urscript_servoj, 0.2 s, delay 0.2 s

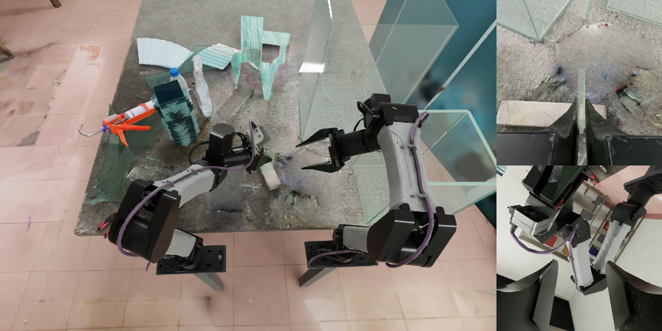R joints -9 71 71 -88 -55 55, 187 -101 290, 15 80 -58, -85 -20 -49, 53. L joints -25 78 34 21 42 14, 277 -22 143, 32 -90 -30, -94 -35 4, 5. Camera -169 43 868, 50 0 -87, -4 -100 -2
servoj([-0.1538, 1.2437, 1.2436, -1.5333, -0.9525, 0.9647]) # right
rq_move(100) # right
servoj([-0.4440, 1.3690, 0.5913, 0.3624, 0.7381, 0.2473]) # left
rq_move(241) # left

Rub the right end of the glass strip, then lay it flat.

servoj([-0.1561, 1.2437, 1.2456, -1.5392, -0.9479, 0.9593]) # right
rq_move(97) # right
servoj([-0.4519, 1.3727, 0.5937, 0.4072, 0.7609, 0.2477]) # left
rq_move(255) # left
